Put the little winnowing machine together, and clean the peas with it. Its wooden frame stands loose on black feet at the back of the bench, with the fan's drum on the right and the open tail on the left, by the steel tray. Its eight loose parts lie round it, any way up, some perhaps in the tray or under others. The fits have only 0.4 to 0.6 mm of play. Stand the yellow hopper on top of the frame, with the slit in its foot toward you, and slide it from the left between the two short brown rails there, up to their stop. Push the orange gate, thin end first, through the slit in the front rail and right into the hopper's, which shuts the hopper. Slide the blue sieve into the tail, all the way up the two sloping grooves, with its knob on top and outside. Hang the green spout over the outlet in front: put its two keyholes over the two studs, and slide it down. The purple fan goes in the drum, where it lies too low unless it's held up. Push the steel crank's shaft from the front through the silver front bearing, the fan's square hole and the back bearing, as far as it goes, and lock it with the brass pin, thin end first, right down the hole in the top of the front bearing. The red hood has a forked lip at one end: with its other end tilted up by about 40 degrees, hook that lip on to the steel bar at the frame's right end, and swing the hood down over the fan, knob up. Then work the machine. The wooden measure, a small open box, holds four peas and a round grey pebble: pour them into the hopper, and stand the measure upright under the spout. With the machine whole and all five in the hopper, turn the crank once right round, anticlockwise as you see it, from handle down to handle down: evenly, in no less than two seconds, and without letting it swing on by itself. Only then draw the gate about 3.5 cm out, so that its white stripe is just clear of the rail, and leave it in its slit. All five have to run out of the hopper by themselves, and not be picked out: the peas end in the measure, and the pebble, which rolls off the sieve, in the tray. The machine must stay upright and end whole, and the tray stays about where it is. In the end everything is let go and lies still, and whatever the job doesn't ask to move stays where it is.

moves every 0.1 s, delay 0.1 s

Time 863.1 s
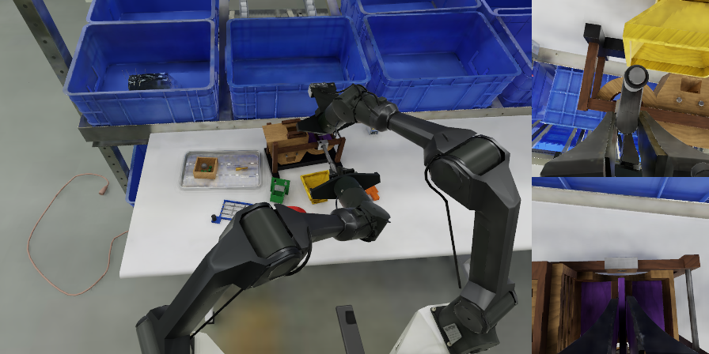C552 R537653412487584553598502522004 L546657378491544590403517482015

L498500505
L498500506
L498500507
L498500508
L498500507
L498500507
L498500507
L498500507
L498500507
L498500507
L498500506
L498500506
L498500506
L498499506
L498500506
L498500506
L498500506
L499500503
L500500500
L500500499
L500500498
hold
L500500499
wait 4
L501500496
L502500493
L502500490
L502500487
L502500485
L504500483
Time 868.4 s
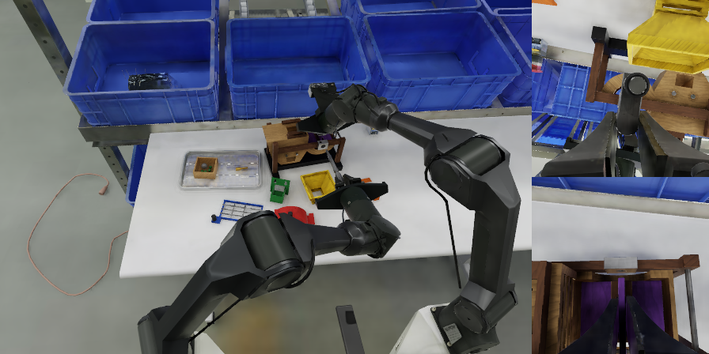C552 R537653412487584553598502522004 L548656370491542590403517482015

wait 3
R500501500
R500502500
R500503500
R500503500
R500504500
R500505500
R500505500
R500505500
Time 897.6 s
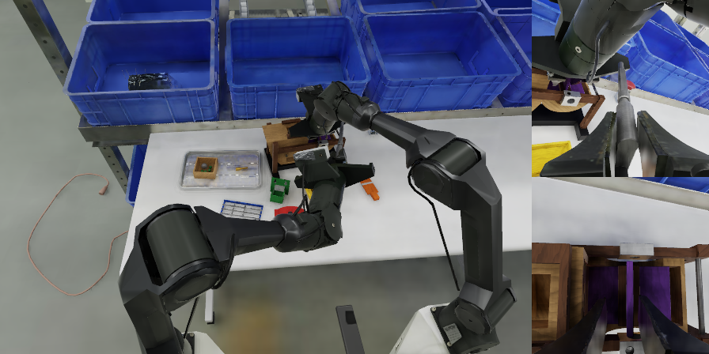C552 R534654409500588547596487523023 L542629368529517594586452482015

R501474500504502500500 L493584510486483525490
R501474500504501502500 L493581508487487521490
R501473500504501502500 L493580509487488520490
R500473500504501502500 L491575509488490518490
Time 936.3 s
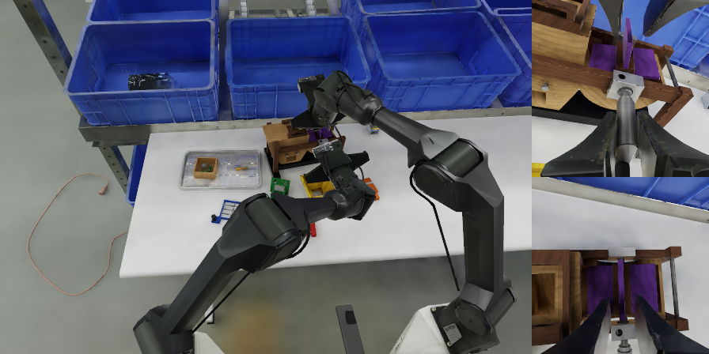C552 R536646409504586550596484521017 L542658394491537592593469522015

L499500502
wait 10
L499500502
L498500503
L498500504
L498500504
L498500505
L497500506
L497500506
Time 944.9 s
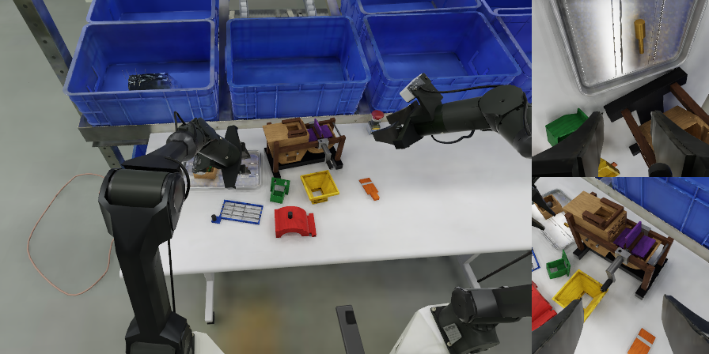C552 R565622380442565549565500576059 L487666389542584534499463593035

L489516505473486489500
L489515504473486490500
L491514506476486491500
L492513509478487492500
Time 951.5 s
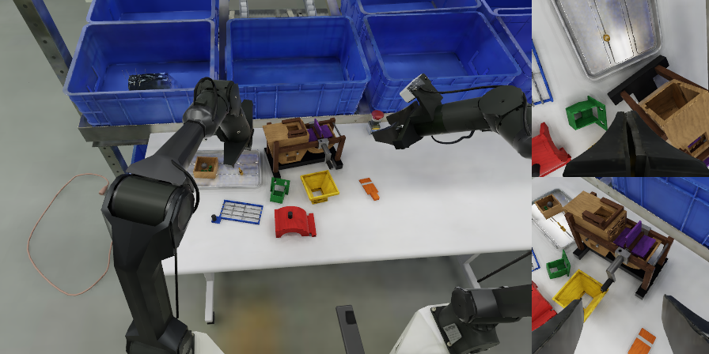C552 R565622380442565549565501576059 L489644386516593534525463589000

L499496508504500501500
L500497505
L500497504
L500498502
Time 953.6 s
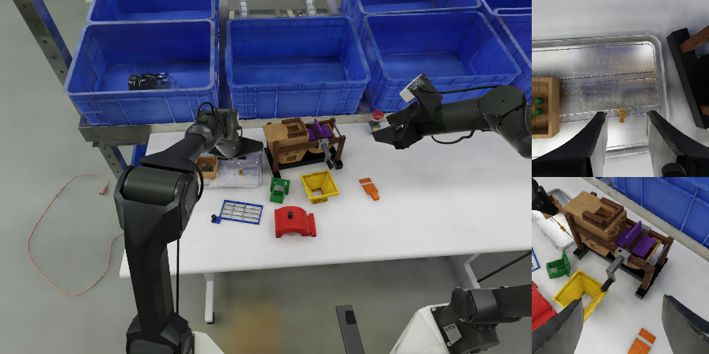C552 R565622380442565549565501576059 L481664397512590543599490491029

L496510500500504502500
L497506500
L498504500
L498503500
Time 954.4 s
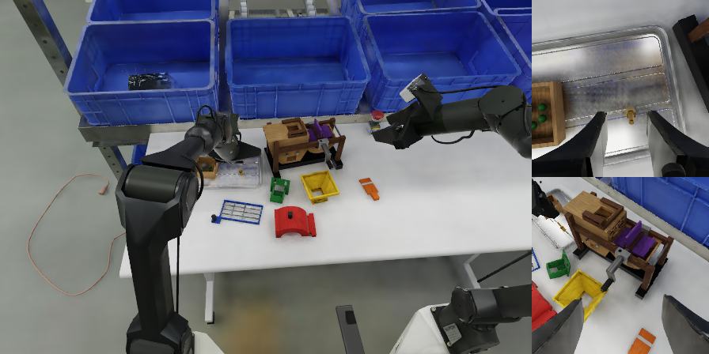C552 R565622380442565549565501576059 L480667397512590542599493485029

hold
hold
L503507494496500497500
L505515488492500496500
L505518491492501496500
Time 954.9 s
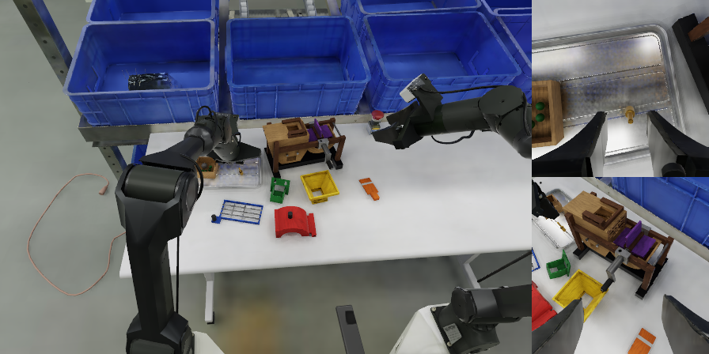C552 R565622380442565549565501576059 L481668396514590541599492486029

L505518495494501498500
L504516500496501499500
L503514502
L503511504
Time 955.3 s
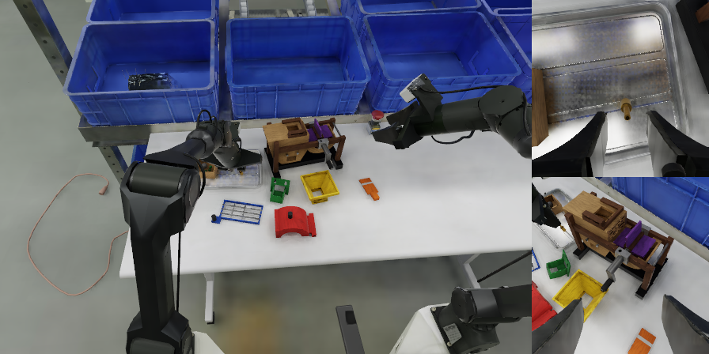C552 R565622380442565549565501576059 L482675395516592535598488486029

L504508506
L504504505
L504502504
L503499503
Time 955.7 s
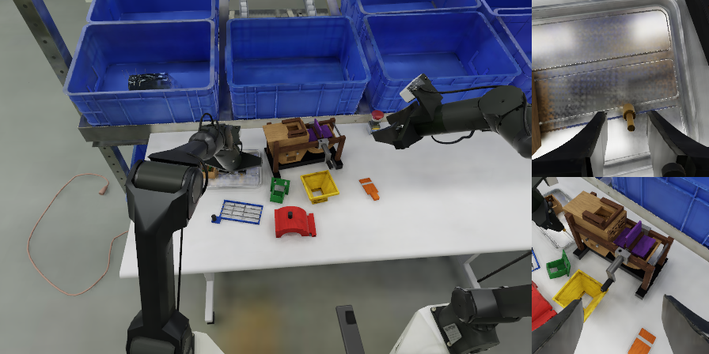C552 R565622380442565549565501576059 L482678396516593534598488486029

L502497503
L502497502
L502496502
L502496502
L502497501
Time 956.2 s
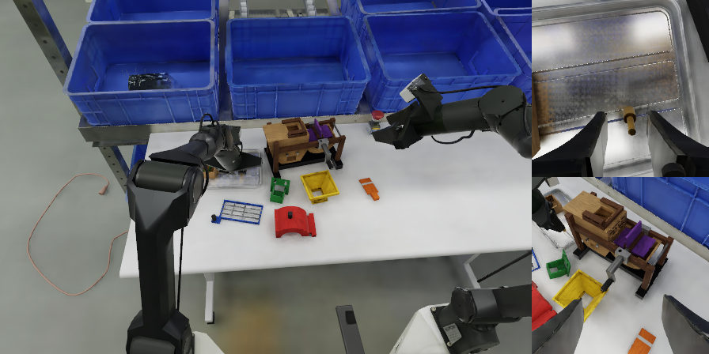C552 R565622380442565549565501576059 L482679396516592535598488486029

L502497500
L501498500
hold
hold
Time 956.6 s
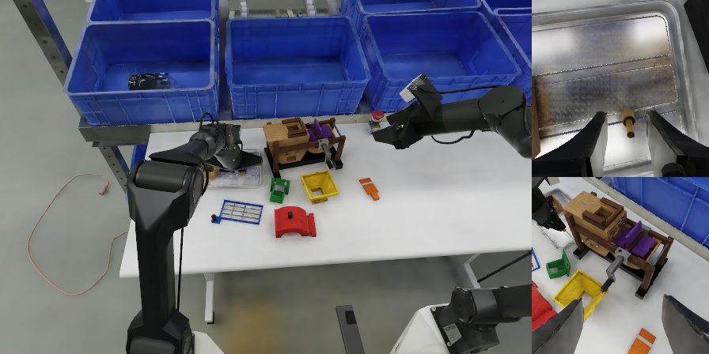C552 R565622380442565549565501576059 L482678397516592535598488486029

hold
L500501498
hold
hold
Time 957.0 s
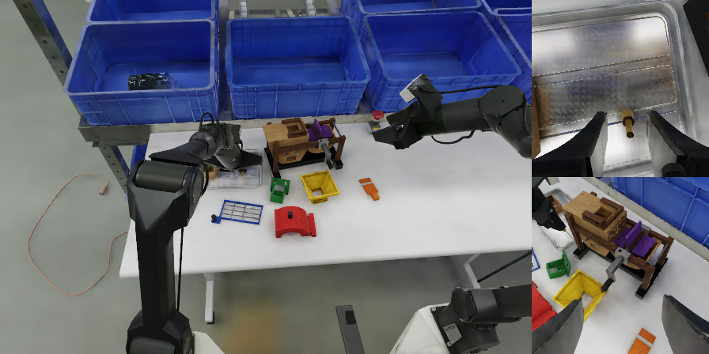C552 R565622380442565549565501576059 L482678397516592535598488486029

hold
R496502499494504506500 L500500499500500500471
R491503498488508511500 L500500499500500500471
R484505496478515521500 L500500499500500500484
R478507494470520527500
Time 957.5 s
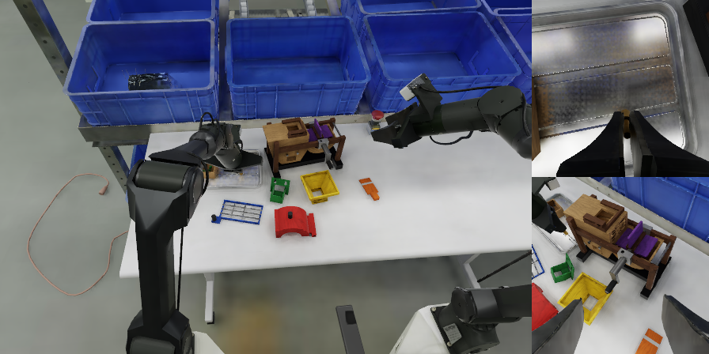C552 R564622380440564548568509573059 L482678397516592535598488486004

R475510494463523531485
R474512493460524532485
R475513493460522530478 L500490500
R475513492461520527485 L500480501
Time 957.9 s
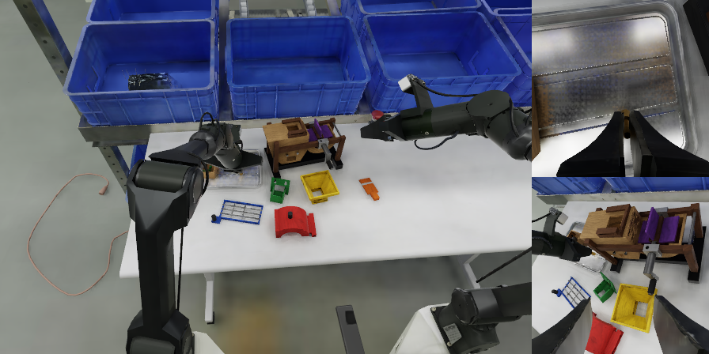C552 R557624378433561543574552542043 L482678397516592535598488486004

R475513492461518525489 L512472494499495490497
R474512490461517523495 L523466489498489481497
R474512489460517522500 L538458479496482468497
R474512489460517522500 L548453470492478459497
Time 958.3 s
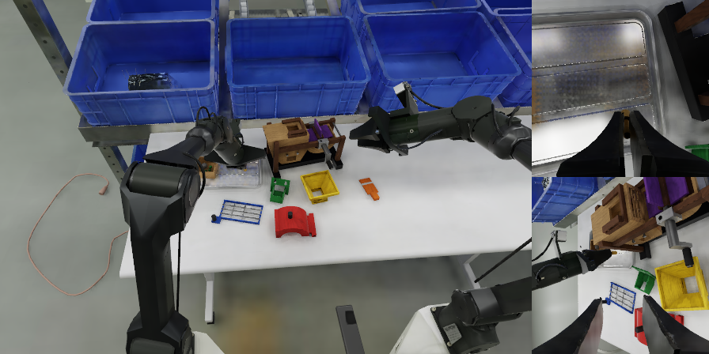C552 R550627377427558536562579499029 L487670394525590535597476492004

R474512489460516521500 L548450464491478458497
R474512489459516520500 L546449461490480459497
R474511489459515518500 L539456462490484464497
R475511488458515518500 L537462463490487468497
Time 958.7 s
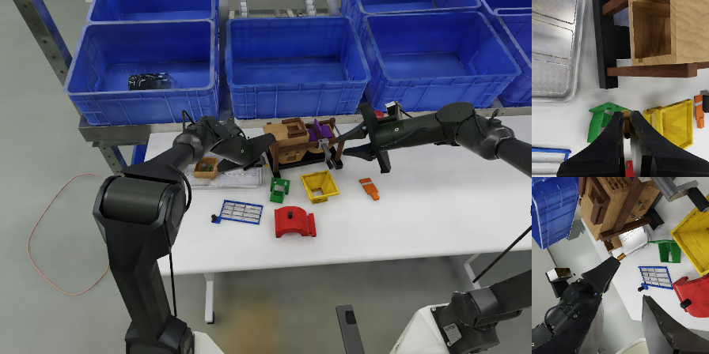C552 R542631375422555528539579454029 L500654383552576539578439516004

R475510487458514517500 L532471468491491474497
R474509487458513516500 L528477471492494479497
R475509486461511514500 L521486478493497485497
R476508485464509513500 L517492483494499490497
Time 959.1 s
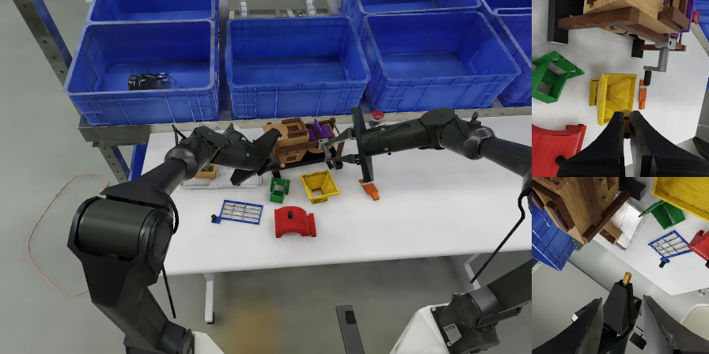C552 R536635374418553522514556418029 L509644373565564541558424528004

R476508488475505509500 L512497490495500493497
R477508491483502507500 L509499494496500495497
R478508491490498504500 L508501497496500496497
R480507490494496503500 L508501497496500496497
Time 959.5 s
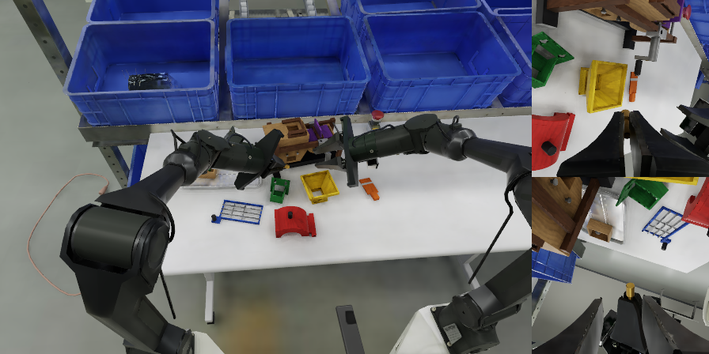C552 R529639372416551517502534406029 L510642371567562541555422529004

R485502490496495503500 L507502498496501496497
R491497491498495503500 L507502498497501496497
R494494492499496503500 L506502498497501497497
R495493492499495503500 L505503498498501498497
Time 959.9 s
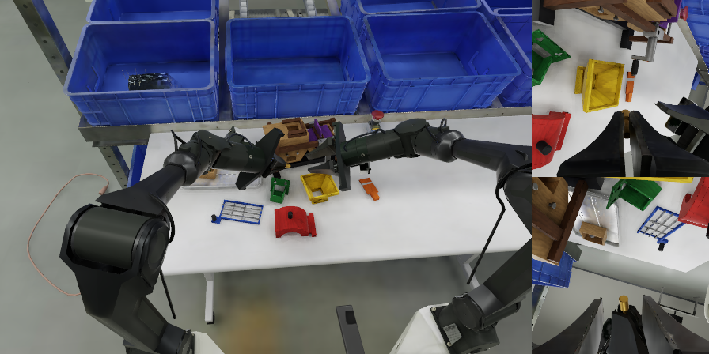C552 R526642372416552515501530405029 L511642371568561541553421531004

R495493492499495502500 L503503497
R495493492499495502500 L502502498
R496494492499495502500 L501502498
R497497492499496502500
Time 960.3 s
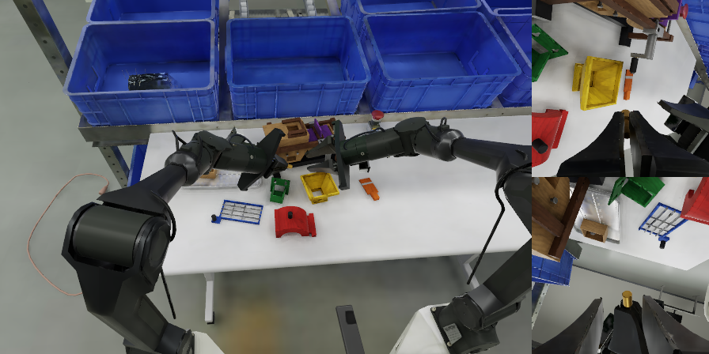C552 R525641372415551514502530405029 L512642370569561540552420532004

R498498494
R500500497
hold
hold
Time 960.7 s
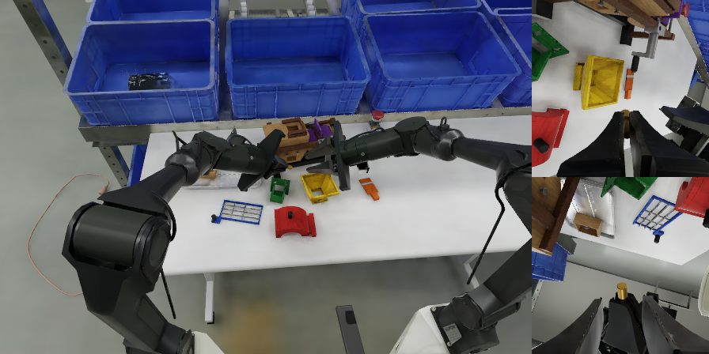C552 R525640370414550512504530405029 L512643370569561540552421531004

hold
hold
R495503501501498500500
R490505502501495501500
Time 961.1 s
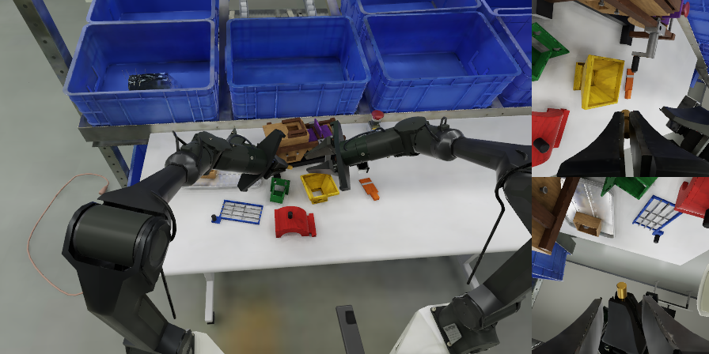C552 R525641370414550511505530405029 L512643370569561540552421531004

R486507502501496501500
R484506503501498502500
R484505503
R485504505
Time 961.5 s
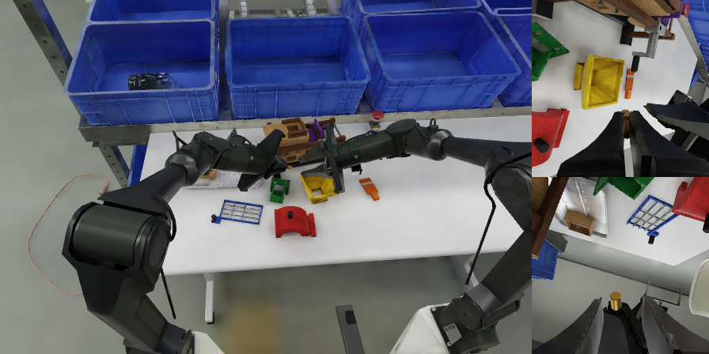C552 R521644369413549507509530405029 L512643370569561540552421531004

R488503506
R489502506
R492501506
R494500505
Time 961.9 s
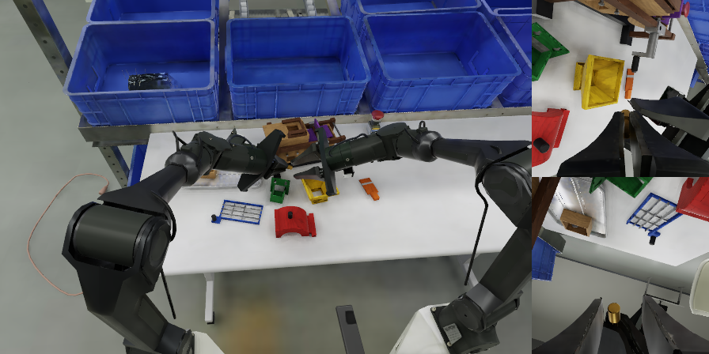C552 R517646370413549507509530405029 L512643370569561540552421531004

R496498505
R498497504
R498496504
R499497504
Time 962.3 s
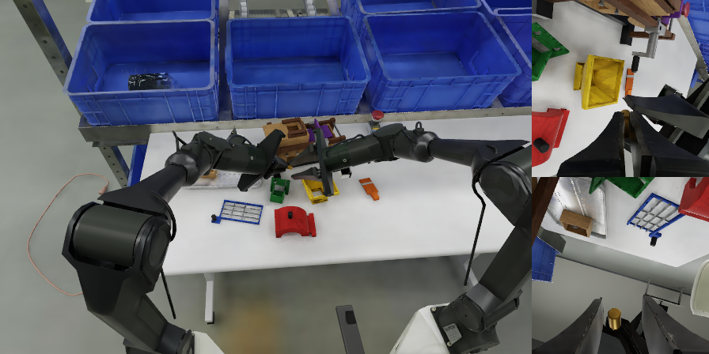C552 R516646370413549507509530405029 L512643370569561540552421531004

R499497504
R499497503
R499498502
R500498501
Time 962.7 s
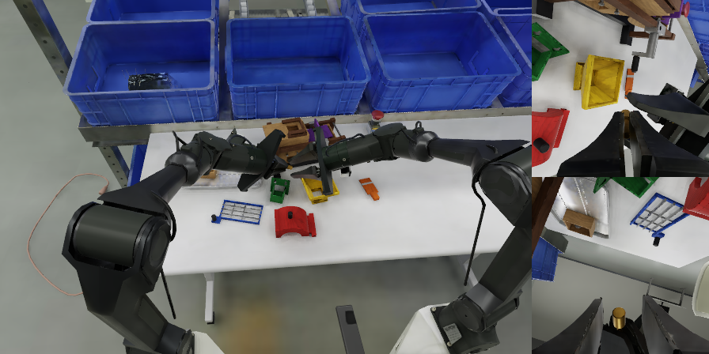C552 R516646371413549508508531405029 L512643370569561540552421531004

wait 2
R499499501
R498499501
R498499501500500500471
R499500500500500499471
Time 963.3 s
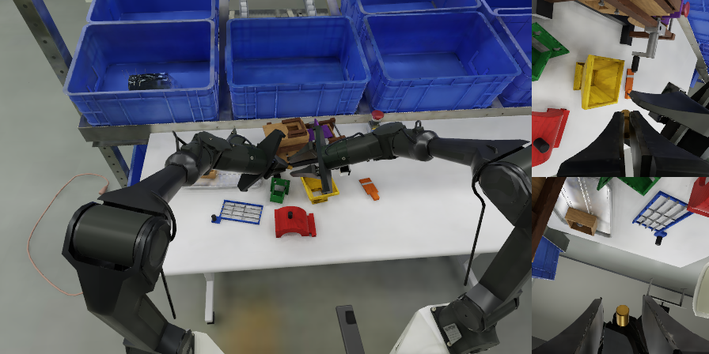C552 R515645371413548509508532406022 L512643370569561540552421531004

R499501500499500499485
R500501500499500500492
R500502500499500500492
R500502500499500500492
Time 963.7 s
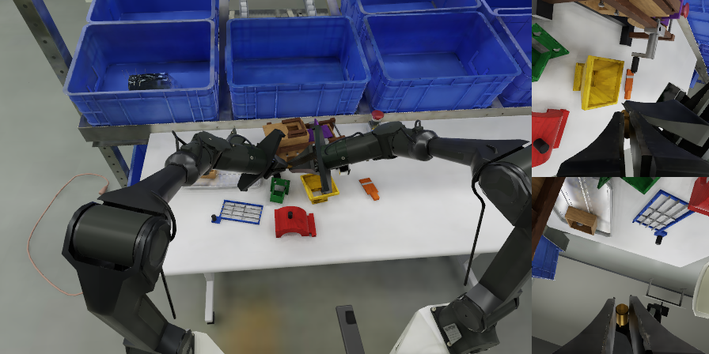C552 R515645371413548509508532406009 L512643370569561540552421532004

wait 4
L501500500499500500514
L501499500499500500513
L501499500500500500510
R500498500 L499499502
R500497500 L498499502
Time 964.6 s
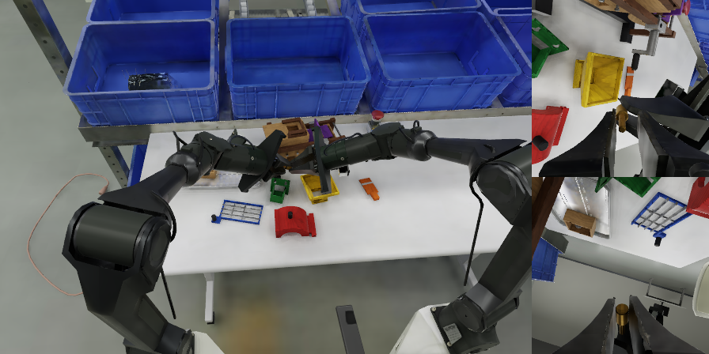C552 R515646371413549508508531405009 L513643370569561539552421532016

R500498500 L498499502
R500498499 L490493498
R500498499 L482486493
L478484491506504506500
L475486492510507512500
R502488502507500500492 L477489497519514522516
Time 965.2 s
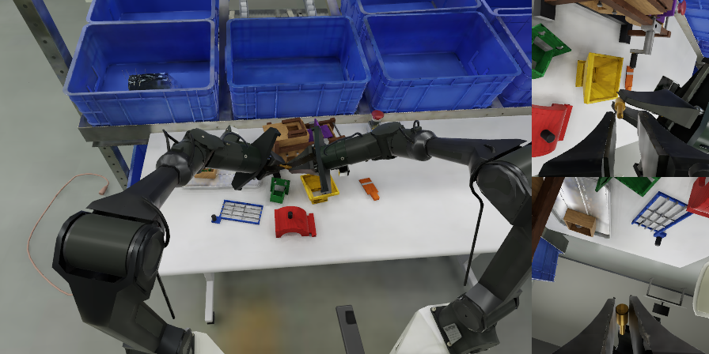C552 R515646371413549508508531405009 L508639368568562539555421528016

R503477504514500499492 L479489502526519529516
R507474510524500495492 L481486507530521532526
R510477516531501491492 L483483510531521531518
R516486524539501484492 L486480511530521531521
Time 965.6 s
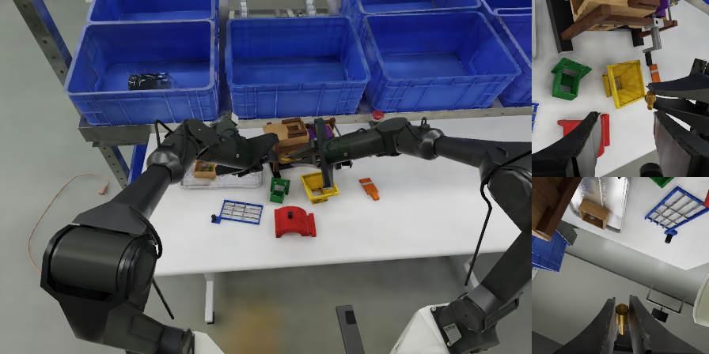C552 R516640373414548515509544411009 L502635367558570542578438496044

R520493531545501479492 L487478513531520531512
R522497531545501475492 L489477513529519529507
R522498528543501474492 L490476514528517527500
R521498526541500473492 L493477514524513521500
